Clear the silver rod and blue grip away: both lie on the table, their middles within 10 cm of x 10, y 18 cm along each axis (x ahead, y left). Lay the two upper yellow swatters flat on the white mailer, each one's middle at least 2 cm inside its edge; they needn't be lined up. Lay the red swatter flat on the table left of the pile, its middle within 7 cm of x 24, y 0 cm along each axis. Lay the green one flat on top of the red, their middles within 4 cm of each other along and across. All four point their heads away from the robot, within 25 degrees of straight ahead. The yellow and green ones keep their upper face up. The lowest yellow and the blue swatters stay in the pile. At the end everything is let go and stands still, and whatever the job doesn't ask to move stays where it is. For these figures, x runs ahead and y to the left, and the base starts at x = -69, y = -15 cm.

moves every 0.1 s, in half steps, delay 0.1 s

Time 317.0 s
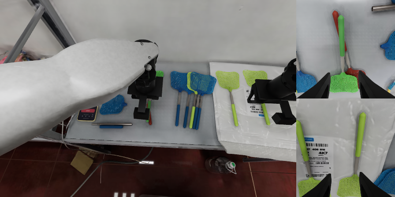C564 R591619303501600507400500508039e653530217 L494617306501600506401500511039e416529235 E500558

R500486506 L500494502
R500486506 L500494502
R500486506 L500494502
R500490506 L500494502
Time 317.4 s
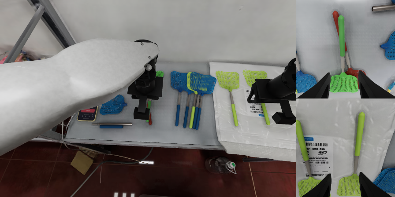C564 R591619303501600507400500508039e653529217 L494617306501600506401500511039e416529235 E500558

R500492504 L500494502
R500494502 L500496502
hold
hold
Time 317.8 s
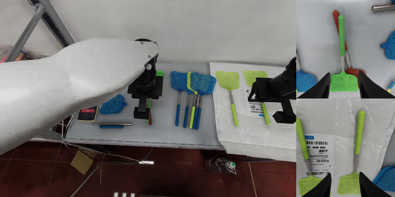C564 R591618303501600508400500508039e653529218 L494616307501600507401500511039e416529235 E500558

hold
hold
hold
hold
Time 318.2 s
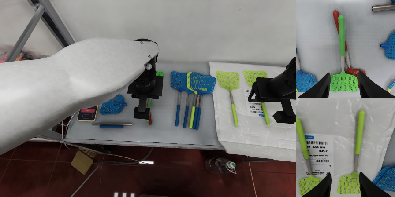C564 R591618303501600508400500508039e653529218 L494616307501600507401500511039e416529235 E500558

hold
hold
hold
hold
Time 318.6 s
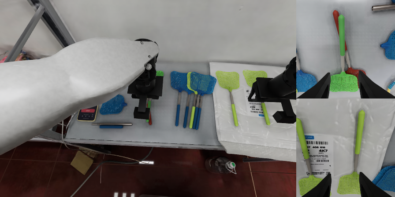C564 R591618303501600508400500508039e653529218 L494616307501600507401500511039e416529235 E500558

hold
hold
hold
hold
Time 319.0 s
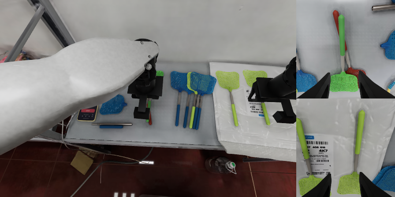C564 R591618303501600508400500508039e653529218 L494616307501600507401500511039e416529235 E500558

done
